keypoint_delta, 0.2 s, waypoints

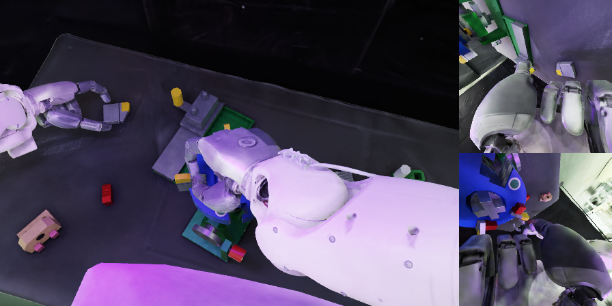R -56 543 195, -51 86 1, -2 0 -100, 0, tips -36 -93 188, -35 -95 192, -21 -75 99, -2 -79 92, 15 -87 82. L -267 714 391, 62 78 -9, -22 29 93, 69, tips -57 59 200, -56 140 201, -20 75 102, 0 77 96, 19 83 84. Camera 796, 0 92 40, 100 0 0

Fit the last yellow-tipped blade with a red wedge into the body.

R500500500t500500500i500500500l500500500 L496503503495500515495509503t500500500i500500500m500500500r500500500
